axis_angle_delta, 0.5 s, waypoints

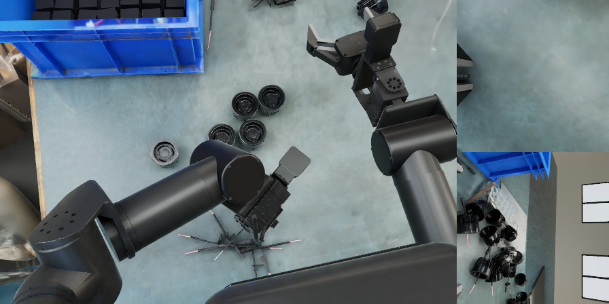R 573 -241 206, 96 12 -24, 13 -99 0, 107. L 247 -27 18, 0 0 -100, -78 -63 0, 19. Camera 164 47 955, 24 -5 -97, -19 -98 0

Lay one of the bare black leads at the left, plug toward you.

left position: 0.0 -0.1 -0.4; rotation: 0.55 0.33 -0.77 0.6; gripper: 0.0
